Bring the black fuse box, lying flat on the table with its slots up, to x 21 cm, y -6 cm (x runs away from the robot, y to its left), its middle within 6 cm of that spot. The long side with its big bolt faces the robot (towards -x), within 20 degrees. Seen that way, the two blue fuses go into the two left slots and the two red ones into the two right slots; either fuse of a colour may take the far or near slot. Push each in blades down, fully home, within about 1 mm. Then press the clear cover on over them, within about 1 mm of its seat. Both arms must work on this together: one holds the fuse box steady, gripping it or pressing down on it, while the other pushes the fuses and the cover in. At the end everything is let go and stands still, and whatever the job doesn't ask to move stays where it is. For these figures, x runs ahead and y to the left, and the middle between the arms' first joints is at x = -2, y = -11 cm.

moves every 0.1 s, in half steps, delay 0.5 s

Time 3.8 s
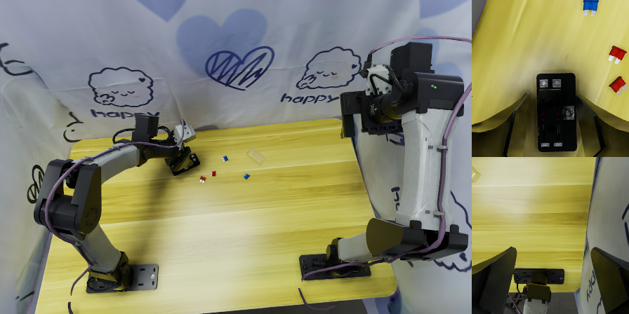C562 R577647346497589546600499509087 L458711362568564535546500411053

L498506498
L496506498
L496504498
hold
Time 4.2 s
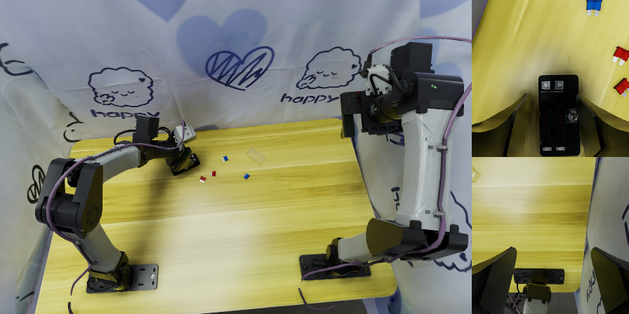C562 R577647346497589546600499509087 L458712363568563536546501411053

hold
hold
hold
hold
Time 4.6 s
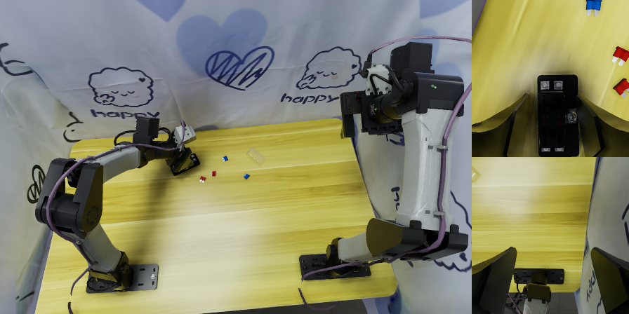C562 R577647346497589546600499509087 L458713362569563536546500411053

L498500502500498502460
L498500502500498502460
L500500502500498502463
L500500500500500502473
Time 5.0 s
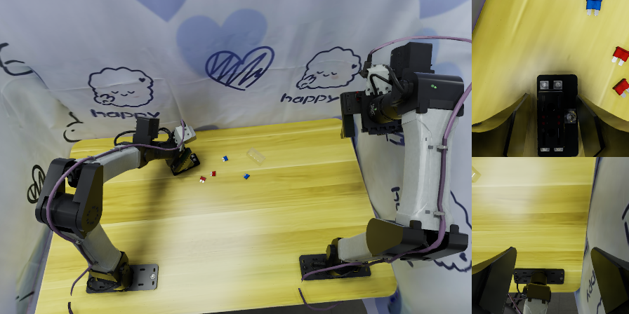C562 R577647346497589546600499509087 L458713362568563536547500412053

L500500498500500502473
L500500500500500502473
hold
hold
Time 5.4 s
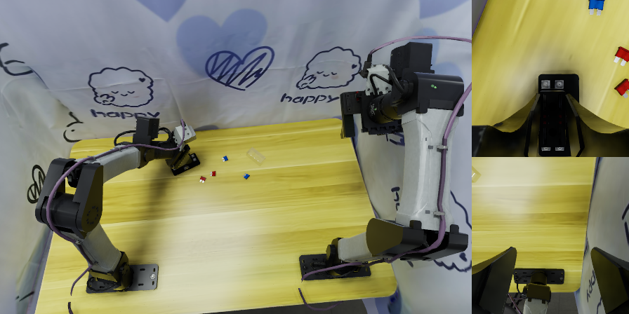C562 R577647346497589546600499509087 L458713363568564537548500412028

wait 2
L501470512506500501490
L504440524514500499490
L503416528516500497490
L503392530518500496490
L506394523519502494490
L509406511517502491490
L524438484511506493490
L542460462505510494490
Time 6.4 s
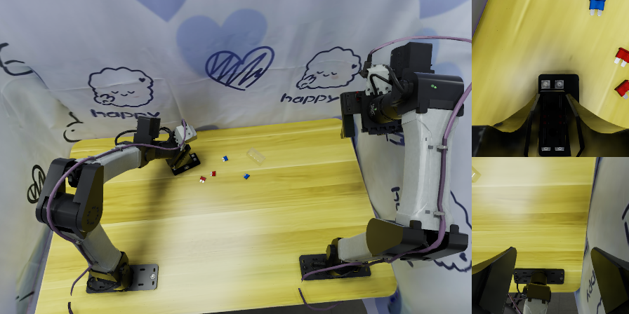C562 R577647346497589546600499509087 L458713363567565537548501412028

L569470428503518494490
L583478401501522492490
L588478390503522490490
L586474393507522489490
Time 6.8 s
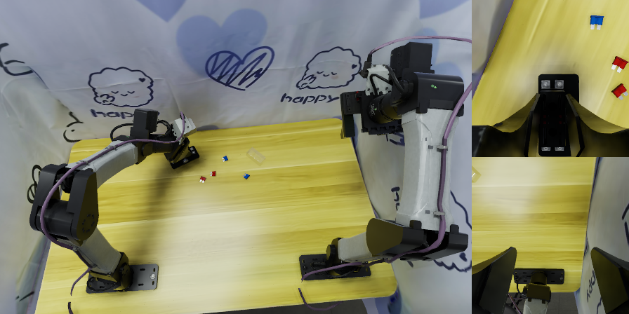C562 R577647346497589546600499509087 L458704365566563540548505413028

L568482418507516489490
L550492438507512489490
L527508468505504490490
L513518485503502492490
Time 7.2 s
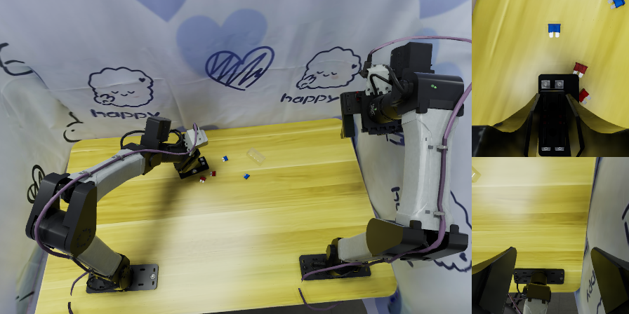C562 R577647346497589546600499509087 L469705352569565531539503408028

L510510503505500490490
L511508513507500489490
L511508513507500491490
L509506511505500490490
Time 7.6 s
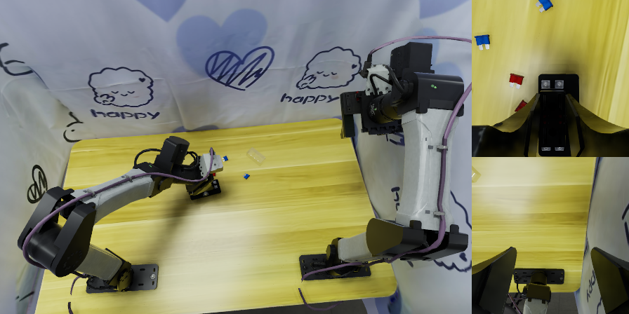C562 R577647346497589546600499509087 L479709334572567521528500404028

L507502509503500492490
L506502505503500492490
L504502502501500494490
L504502502
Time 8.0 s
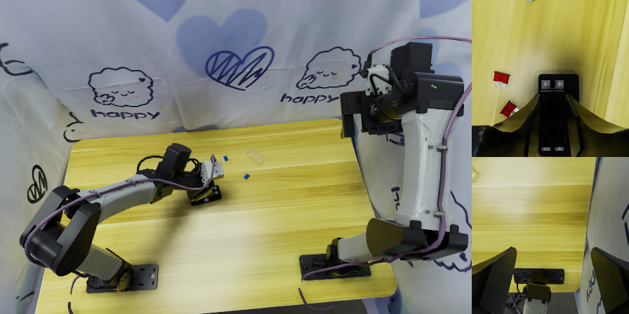C562 R577647346497589546600499509087 L479712332572567520528500404028

hold
hold
hold
hold
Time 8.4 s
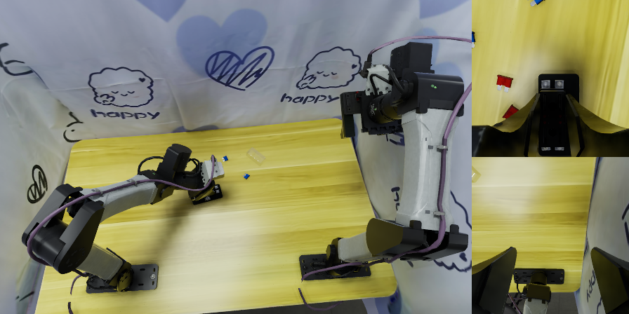C562 R577647346497589546600499509087 L480713333573565522528501404028

hold
L500502496
L501502494
L501502494
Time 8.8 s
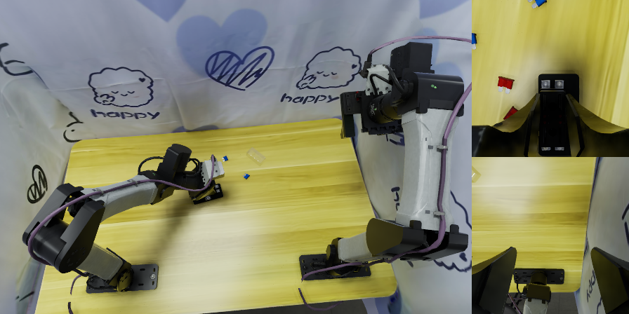C562 R577647346497589546600499509087 L480713334573564523528501404028

L500502496
L498502496
L498502496
L498502498
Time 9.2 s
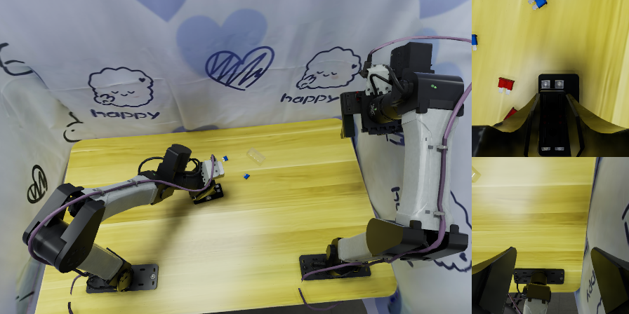C562 R577647346497589546600499509087 L481713334574564523528502404028

R501468514512500499460 L500494502500500500540
R504436526524500498460 L501488506502500498540
R498400546538502499467 L507462515506500497536
R491380553546506502490 L512438523513500493505
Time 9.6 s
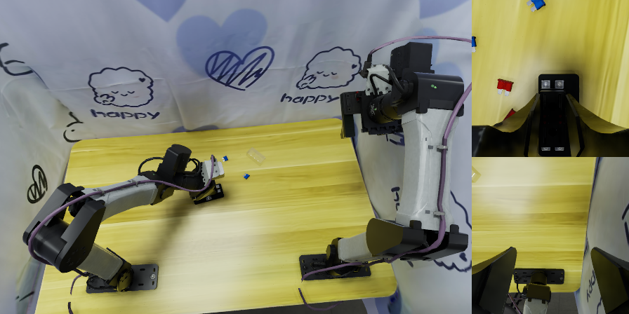C562 R577647346497589546600499509087 L481713333574563522528501404028

R462404561537514517494 L517398534519500490500
R436434564523520532500 L524356544526500484500
R400510561492530547500 L529322555534500481500
R381568553467538557500 L527316551536500479500
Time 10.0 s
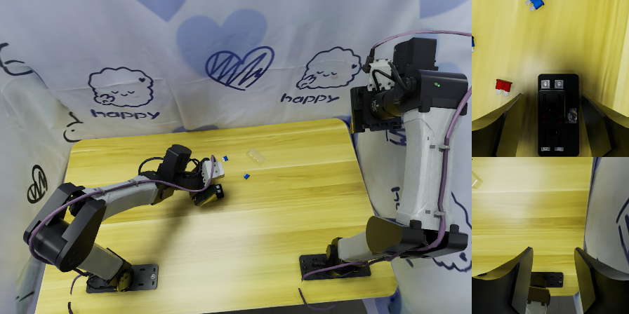C562 R577642348498586552600497509046 L481713333574563522527501404066

R368606536451546558500 L512370527523498486500
R365616528445554557500 L497422506513498493500
R362614519443560549500 L484462499505498492500
R358606519446564545500 L480476502503498486500
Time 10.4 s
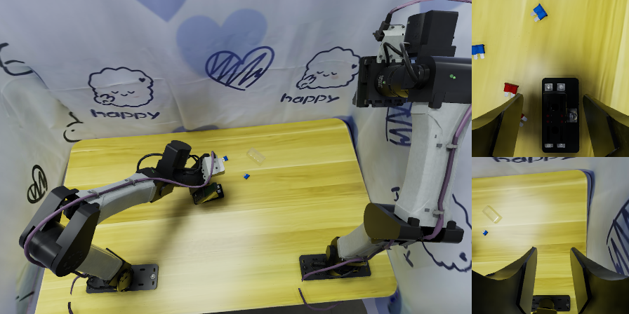C562 R572627358495574567600503504038 L482705336576561524527503404069

R356608517450568538500 L471480507508498475500
R354612513451570532500 L471476513515498465500
R355616505451572526500 L472460516524500458500
R355620501452574520500 L476442520534502453500
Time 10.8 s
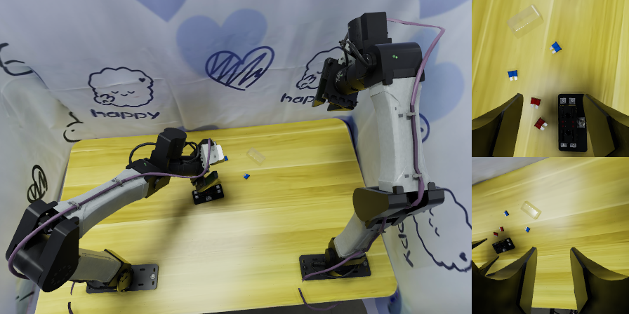C562 R552644364485586548595526482038 L485692339579554528527510404069

R362630489453576512500 L475424512543506452500
R365636482453576506500 L471414505546508454500
R379634489460568502500 L470414493548510458500
R389628504468562501500 L471420485548512462500
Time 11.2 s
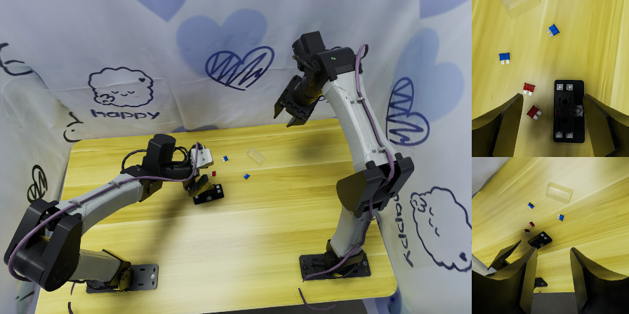C562 R529662365482594528580531449038 L478699338582551528531502405069

R420618515476546498500 L474452476537512471500
R444606521480534496500 L478476474528512476500
R471584513484522497500 L488510477513510485500
R484566505486514495500 L494542479499506492500
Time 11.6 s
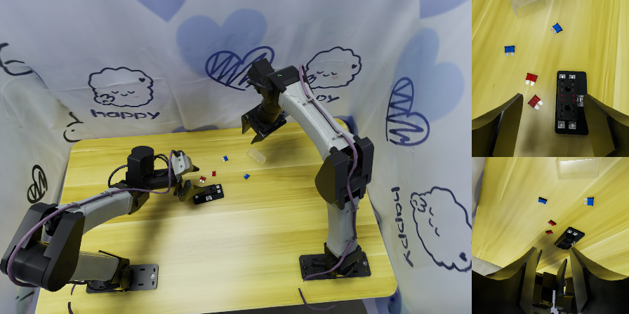C562 R507683363484598511559518421038 L470700336589532532533503406069

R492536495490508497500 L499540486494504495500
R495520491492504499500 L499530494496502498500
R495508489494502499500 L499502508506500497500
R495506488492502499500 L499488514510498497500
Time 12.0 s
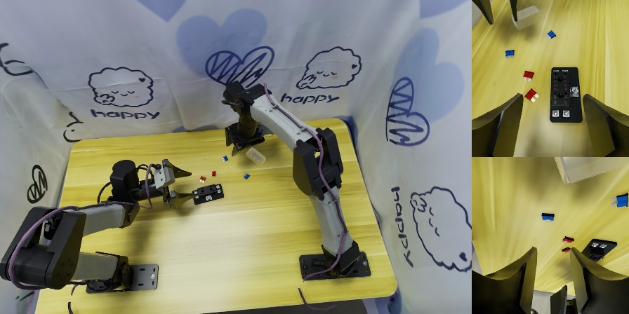C562 R495704365489599501542506409038 L465700330593518531530507405069

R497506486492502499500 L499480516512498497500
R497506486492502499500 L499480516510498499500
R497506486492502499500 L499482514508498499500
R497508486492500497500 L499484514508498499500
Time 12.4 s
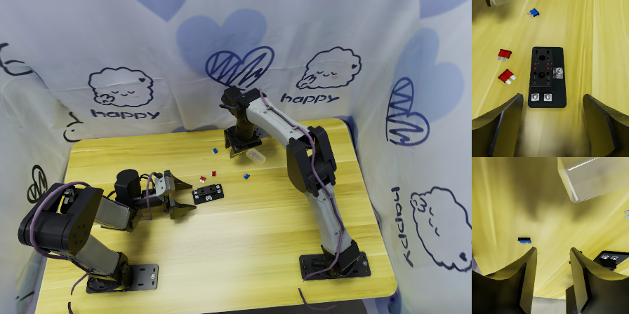C562 R494709366490599500538504408038 L464710325595519526527497404069

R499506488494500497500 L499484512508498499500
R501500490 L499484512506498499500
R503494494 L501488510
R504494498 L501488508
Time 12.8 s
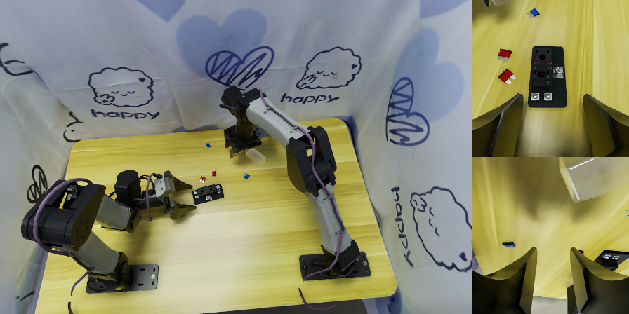C562 R494709366490599500537504407038 L464710325595519526527498404069

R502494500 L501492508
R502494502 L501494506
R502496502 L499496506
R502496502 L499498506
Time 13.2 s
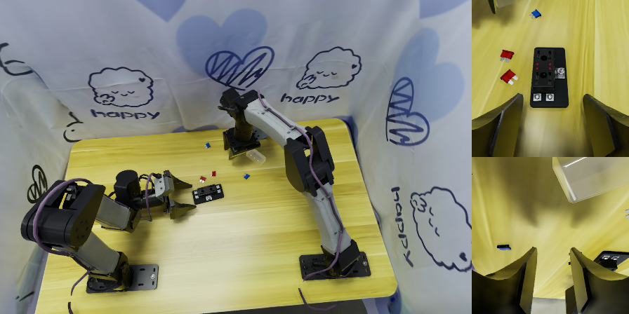C562 R493711365490599497537501407038 L464710326595518527528499404069

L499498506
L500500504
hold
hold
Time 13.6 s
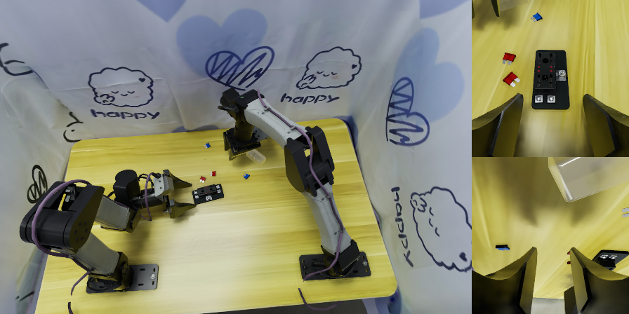C562 R493711364491600497537500407038 L464709326595517527528500404069

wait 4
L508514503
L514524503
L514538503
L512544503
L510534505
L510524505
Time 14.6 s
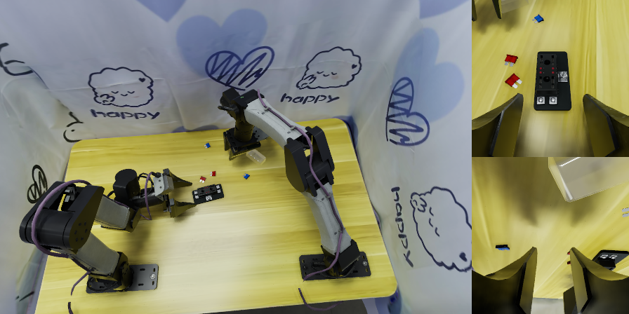C562 R493711364491600497537500407038 L464708327595517528528501404069

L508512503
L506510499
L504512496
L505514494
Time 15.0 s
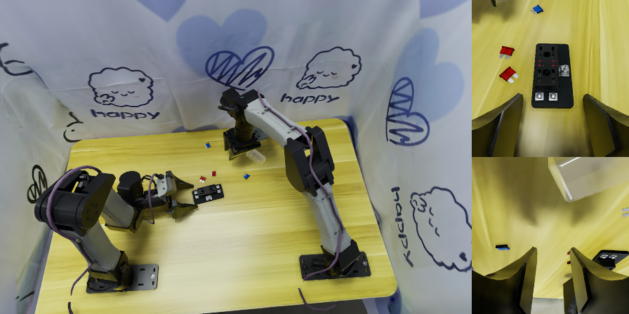C562 R493711364491600497537500407038 L465714327595518527528498404069

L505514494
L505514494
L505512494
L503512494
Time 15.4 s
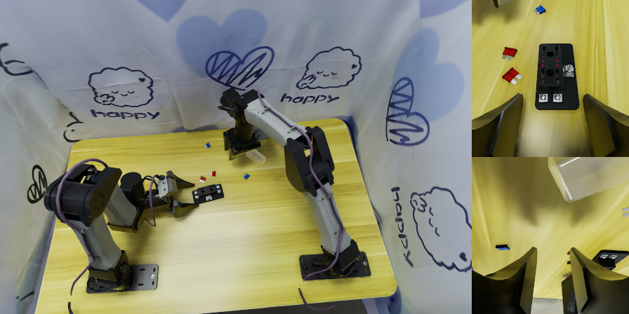C562 R493711364491600497537500407038 L466715328595516528528502404069

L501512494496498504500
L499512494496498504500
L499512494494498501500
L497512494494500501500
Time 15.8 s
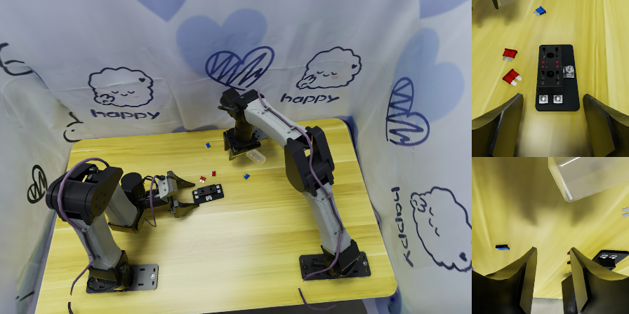C562 R493711364491600497537500407038 L466715328595515528528503404069

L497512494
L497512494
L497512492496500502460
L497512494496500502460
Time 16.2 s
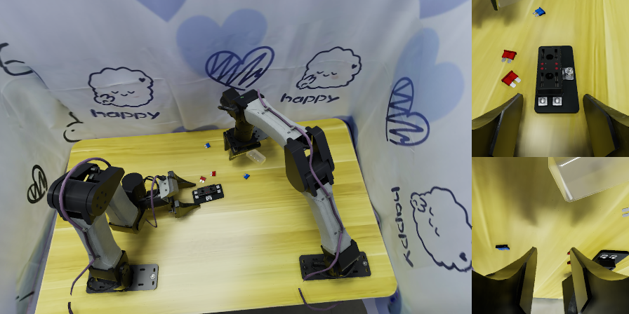C562 R493711364491600497537500407038 L467715328595515528528503404069

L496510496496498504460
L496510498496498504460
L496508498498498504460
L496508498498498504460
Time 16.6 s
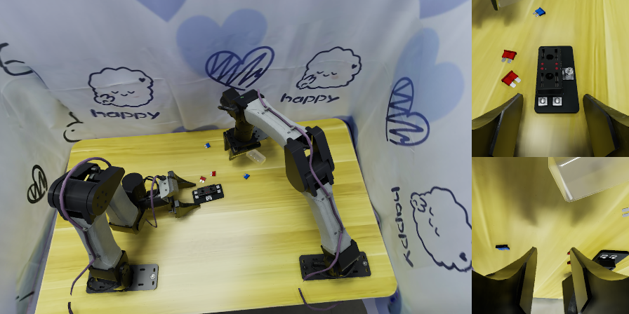C562 R493711364491600497537500407038 L467715328595515528528502404062

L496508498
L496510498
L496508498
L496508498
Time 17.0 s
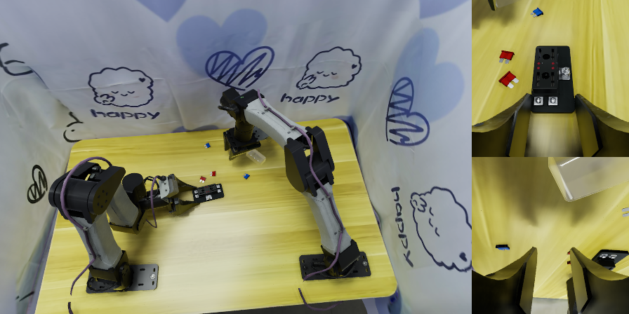C562 R493710364491600497537501407038 L467715328595515527527502404050

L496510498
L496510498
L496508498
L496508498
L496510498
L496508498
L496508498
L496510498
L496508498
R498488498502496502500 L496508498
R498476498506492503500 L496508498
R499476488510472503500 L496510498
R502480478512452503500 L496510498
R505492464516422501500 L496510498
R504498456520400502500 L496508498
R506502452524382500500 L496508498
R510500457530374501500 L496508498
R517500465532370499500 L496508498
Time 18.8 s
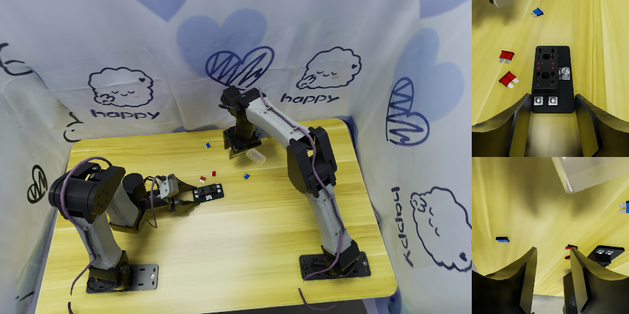C562 R494707364489599499543503410038 L467715328595515527527502404050

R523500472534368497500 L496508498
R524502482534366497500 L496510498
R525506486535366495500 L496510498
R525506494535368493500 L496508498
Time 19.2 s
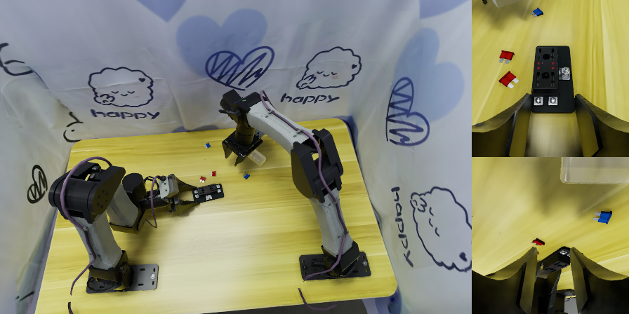C562 R496707355489599500578508438038 L467715328595515527527502404050

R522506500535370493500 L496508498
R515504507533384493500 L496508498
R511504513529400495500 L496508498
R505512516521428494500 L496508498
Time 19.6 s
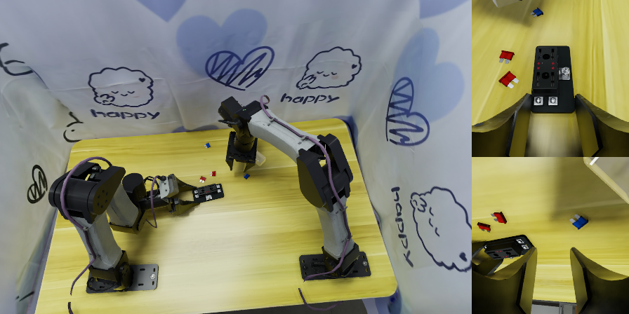C562 R501706348488599504599512497038 L467715328595515527527502404050

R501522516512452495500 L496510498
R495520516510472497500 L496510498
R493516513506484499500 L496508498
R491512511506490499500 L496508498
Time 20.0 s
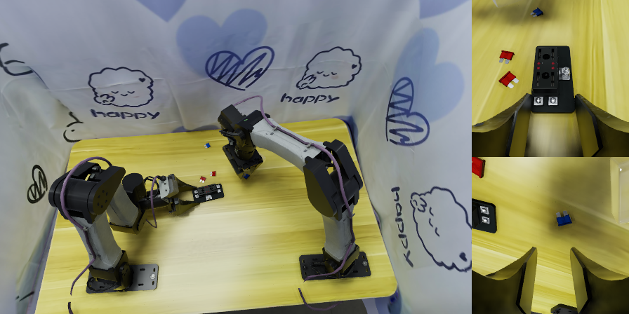C562 R506707344487599508584506554038 L467715328595515527527502404050

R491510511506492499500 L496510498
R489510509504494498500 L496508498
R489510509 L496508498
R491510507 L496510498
